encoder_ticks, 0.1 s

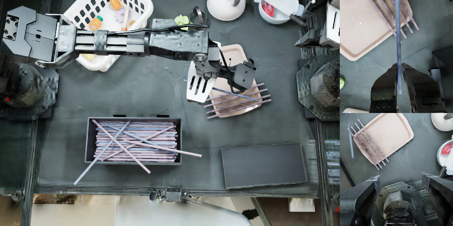R joints -20 -44 29 2 84 -3, 54 -279 278, 10 34 -94, 96 -27 0, 62. L joints -2 36 -35 -3 83 13, -26 -72 136, -4 -12 -99, -96 27 1, 2. Camera -250 -8 838, 21 3 -98, 1 -100 -3
1822,1545,2374,2068,3003,2019,62,2028,2453,1644,2019,2990,2196,2

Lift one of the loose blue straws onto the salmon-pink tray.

1822,1545,2374,2068,3003,2019,62,2037,2524,1581,2039,2975,2089,0
